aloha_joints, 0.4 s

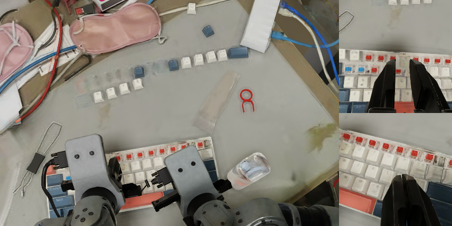R joints -22 -32 49 -39 73 32 -71, 208 -44 42, 67 16 -73, 15 -99 -9, 0. L joints -29 30 -25 -36 -101 50 84, 251 55 74, 62 -18 -77, -13 -98 13, 15. Camera 118 -5 715, 27 -9 -96, -31 -95 0
[-0.510, 0.530, -0.435, -0.631, -1.757, 0.868, 1.465, 0.18, -0.381, -0.564, 0.849, -0.689, 1.277, 0.555, -1.231, 0.00]

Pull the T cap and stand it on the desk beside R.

[-0.813, 0.386, -0.547, -0.318, -1.791, 0.788, 1.516, 0.00, -0.388, -0.566, 0.847, -0.684, 1.308, 0.571, -1.246, 0.00]
